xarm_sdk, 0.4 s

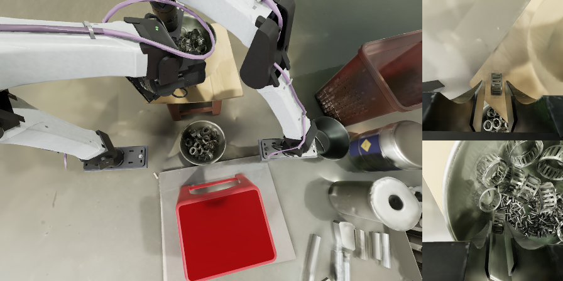R 350 99 314, 46 7 -89, -19 -97 -17, 16. L 196 160 314, 57 50 -65, 67 -75 1, 28. Camera -94 7 740, 25 -6 -97, -7 -100 4
right.set_servo_cartesian([350.1, 98.7, 314.4, -169.0, -25.5, -16.2])
right.set_gripper_position(160)
left.set_servo_cartesian([196.1, 159.6, 314.3, 179.4, -49.5, 42.2])
left.set_gripper_position(275)

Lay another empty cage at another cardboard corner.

right.set_servo_cartesian([332.2, 70.8, 377.4, -163.8, -27.1, -17.9])
right.set_gripper_position(15)
left.set_servo_cartesian([191.1, 199.0, 381.7, 171.2, -39.4, 39.6])
